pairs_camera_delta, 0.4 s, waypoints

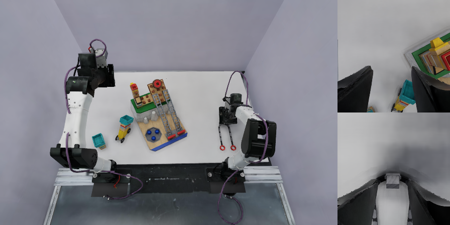R 346 62 1044, -1 17 99, 100 1 1, 40. L -296 -157 813, 1 -38 92, 100 1 0, 56. Camera 950, 1 -51 -86

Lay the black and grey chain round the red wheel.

R: position x=+0 y=+3 z=+1 rotation rx=-0.2 ry=+0.0 rz=-0.1 grip=-1 | L: position x=+0 y=+0 z=+0 rotation rx=-0.1 ry=+0.0 rz=+0.1 grip=-1
